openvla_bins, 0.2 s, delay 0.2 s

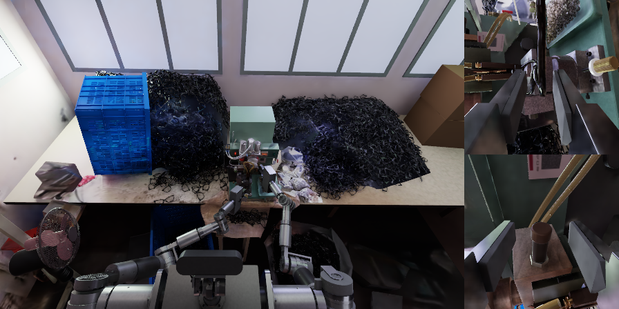R 192 95 1418, -30 -53 79, -2 84 55, 38. L 76 239 1367, 48 -28 83, -10 92 37, 18. Camera 1362, 2 -69 -72

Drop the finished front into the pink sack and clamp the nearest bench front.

128 128 128 128 128 128 117 128 128 128 128 128 128 0
